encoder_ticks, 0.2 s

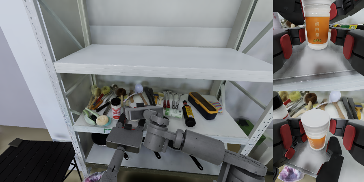R joints 157 -108 15 54 9 -62 -112, 840 10 78, 83 20 -52, 22 -98 -4, 62. L joints -105 -108 148 -49 96 47 -109, 828 8 33, 97 -22 -9, -22 -97 -6, 69. Torso joints 434. Base. Camera 130 0 623, 87 0 -50, 0 -100 1
3837,820,2218,2664,2145,1339,773,62,849,817,3734,1492,3140,2583,806,69,434,0,0,2048

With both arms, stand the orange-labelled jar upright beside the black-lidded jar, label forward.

3838,818,2217,2659,2143,1336,779,100,851,815,3736,1482,3128,2579,817,105,434,0,0,2048
